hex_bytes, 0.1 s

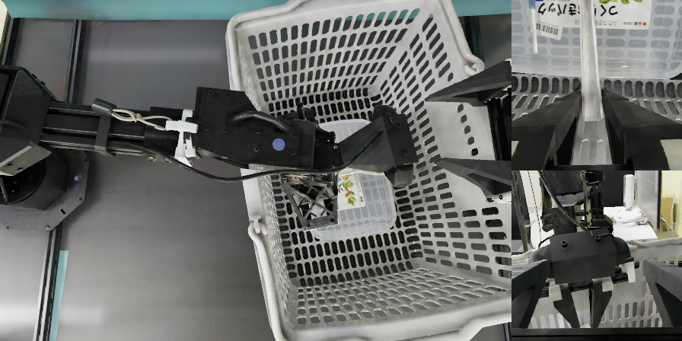R 194 355 131, -99 -14 3, 3 2 100, 66. L 65 521 113, 18 98 8, 19 4 -98, 14. Camera 684, -4 97 24, 100 4 0

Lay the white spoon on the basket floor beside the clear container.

8008008008008008000187E673F7E683978A822FFF
